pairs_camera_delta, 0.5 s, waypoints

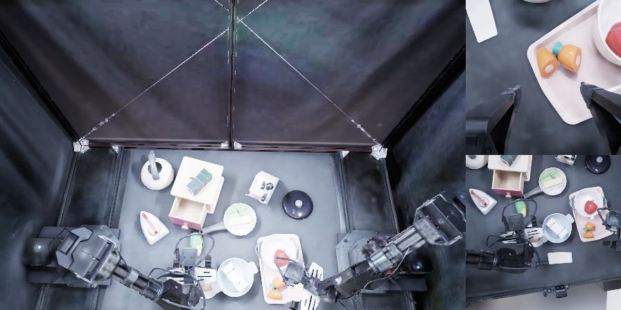R 179 428 1090, -51 37 78, 38 -72 59, 67. L -122 327 1148, 2 -41 91, -100 3 4, 65. Camera 1242, 2 -45 -89

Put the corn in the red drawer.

R: position x=+0 y=+0 z=+0 rotation rx=-0.1 ry=+0.0 rz=+0.1 | L: position x=+0 y=-17 z=+64 rotation rx=+0.6 ry=-0.2 rz=-0.5 grip=+1
